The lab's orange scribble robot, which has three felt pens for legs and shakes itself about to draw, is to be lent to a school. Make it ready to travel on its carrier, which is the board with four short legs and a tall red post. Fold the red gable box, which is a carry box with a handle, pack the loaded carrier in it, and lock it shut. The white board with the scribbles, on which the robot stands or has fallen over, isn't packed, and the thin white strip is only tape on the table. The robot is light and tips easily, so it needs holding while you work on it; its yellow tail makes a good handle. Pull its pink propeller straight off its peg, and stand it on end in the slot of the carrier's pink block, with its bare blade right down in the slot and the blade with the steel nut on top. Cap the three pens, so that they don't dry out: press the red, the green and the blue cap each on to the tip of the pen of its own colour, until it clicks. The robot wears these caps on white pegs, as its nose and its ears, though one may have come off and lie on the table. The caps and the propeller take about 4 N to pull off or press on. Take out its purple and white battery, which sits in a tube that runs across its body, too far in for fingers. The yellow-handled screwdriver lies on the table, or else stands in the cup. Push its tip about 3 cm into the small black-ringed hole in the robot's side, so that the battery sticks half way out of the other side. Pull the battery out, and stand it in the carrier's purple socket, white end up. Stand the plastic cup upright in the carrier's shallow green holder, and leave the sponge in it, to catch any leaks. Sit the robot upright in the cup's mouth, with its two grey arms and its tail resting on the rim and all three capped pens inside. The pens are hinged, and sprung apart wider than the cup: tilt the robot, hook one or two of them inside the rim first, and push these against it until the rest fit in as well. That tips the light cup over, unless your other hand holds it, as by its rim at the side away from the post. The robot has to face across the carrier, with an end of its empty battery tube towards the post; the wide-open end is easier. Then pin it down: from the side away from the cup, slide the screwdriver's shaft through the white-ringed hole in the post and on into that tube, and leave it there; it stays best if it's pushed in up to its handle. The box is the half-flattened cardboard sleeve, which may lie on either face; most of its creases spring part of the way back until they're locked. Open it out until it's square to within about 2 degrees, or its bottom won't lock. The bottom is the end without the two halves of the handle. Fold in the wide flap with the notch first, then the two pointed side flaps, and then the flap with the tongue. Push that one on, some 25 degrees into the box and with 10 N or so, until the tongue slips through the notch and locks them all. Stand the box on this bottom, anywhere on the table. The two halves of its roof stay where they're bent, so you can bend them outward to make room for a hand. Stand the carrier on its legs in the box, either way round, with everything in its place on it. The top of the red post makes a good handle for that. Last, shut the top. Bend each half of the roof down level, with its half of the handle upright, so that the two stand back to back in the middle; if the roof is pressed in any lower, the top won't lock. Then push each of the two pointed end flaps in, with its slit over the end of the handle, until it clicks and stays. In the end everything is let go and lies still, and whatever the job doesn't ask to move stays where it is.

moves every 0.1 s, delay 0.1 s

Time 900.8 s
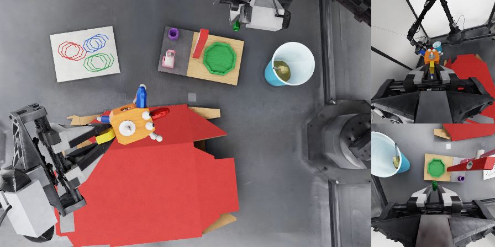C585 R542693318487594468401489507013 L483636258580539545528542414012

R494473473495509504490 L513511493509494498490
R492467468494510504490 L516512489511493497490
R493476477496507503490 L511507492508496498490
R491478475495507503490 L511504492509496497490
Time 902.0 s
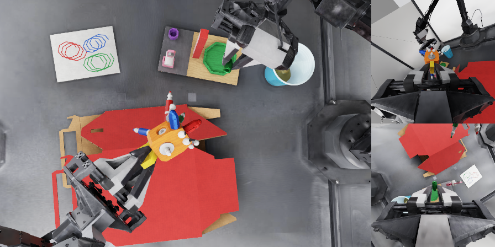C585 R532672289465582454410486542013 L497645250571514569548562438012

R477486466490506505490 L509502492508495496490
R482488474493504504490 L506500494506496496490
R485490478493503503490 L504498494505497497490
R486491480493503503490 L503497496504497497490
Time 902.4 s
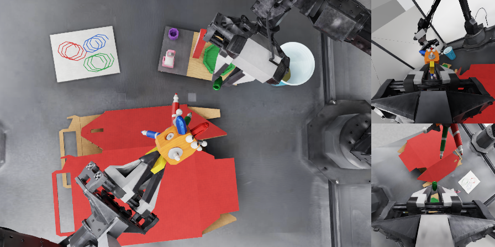C585 R527669280459576449414487549013 L501647248568507573552565445012

R486492481493503503490 L503497496504498497490
R487493482494502503490 L502497496503498497490
R489493485495502502490 L501497496502498497490
R491494487496502502490 L500496497502499497490
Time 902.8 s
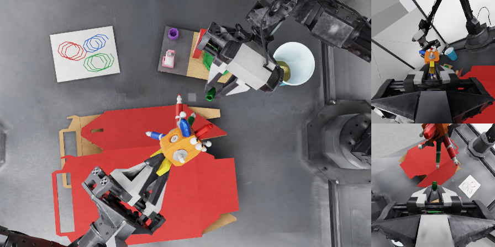C585 R523667275456571445416489553013 L503647248566504575554567449012

R492494489497501502490 L500496497502499497490
R492494490497501502490 L500496497502499497490
R492495489497501502490 L500496498502499497490
R492495490497501502490 L499495498502499497490
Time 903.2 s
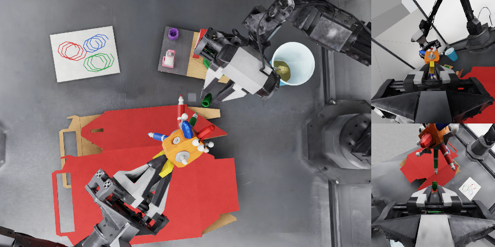C585 R521666272455569443417490554013 L504648247565502576555567451012

R494495491497501501490 L498496498
R496496494 L498495498
R497497496 L497495498
R497496496 L497495498
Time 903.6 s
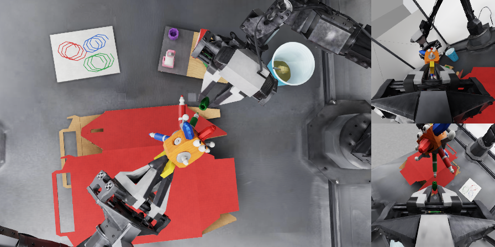C585 R520666271454568442417491555013 L504648247565501576556567452012

R497497496 L497495498
R497497496 L497495498
R497497496 L497494498
R497496496 L498496499
R497496496 L498497500
R497497498 L498497500
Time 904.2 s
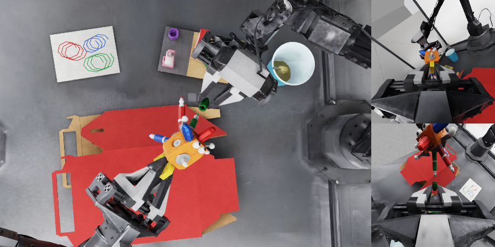C585 R520666270454567442417491555013 L504647246565500576557567452012

R498497498 L498497500
R498497498 L498497500
R498497498 L498497501
R498497498 L498497501
R498497498 L499497501
R498497499 L499498501
R499498500 L499498501
L499498501
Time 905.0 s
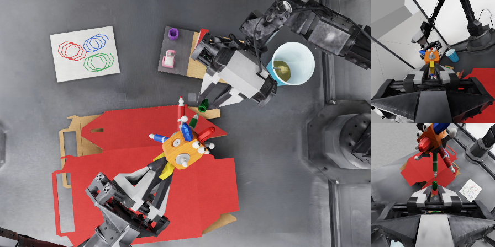C585 R520666270454567442417491555013 L504647246565499576557567452012

L499498501
L499498501
R499498500 L499498501
L499498501
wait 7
R498499499
R497498499
R496497498501499501490
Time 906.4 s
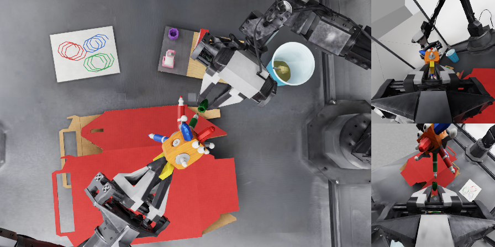C585 R520665270454567442417491556013 L504647246565499576557566452012

R496497498
R497499499
hold
hold
